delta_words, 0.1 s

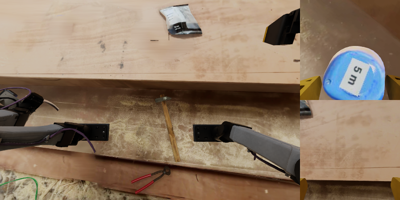R 356 268 217, 1 88 47, 100 -1 -1, 93. L -635 582 92, -56 69 46, 65 2 76, 68. Camera 616, -1 98 17, 100 1 0

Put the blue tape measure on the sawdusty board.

R right 0 L right 12 down 13 tipnear 1 cw 1 tipright 3 close 35
